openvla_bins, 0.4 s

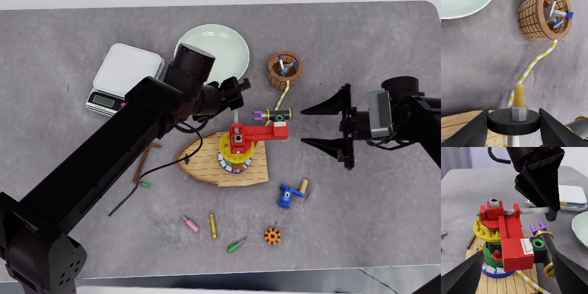R 173 -41 628, -97 -1 23, 8 -94 32, 58. L 27 -97 680, 56 -9 82, 79 -25 -56, 40. Camera 748, 0 -32 -95

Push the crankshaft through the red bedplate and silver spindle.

128 128 128 128 128 128 167 128 135 126 128 128 128 0
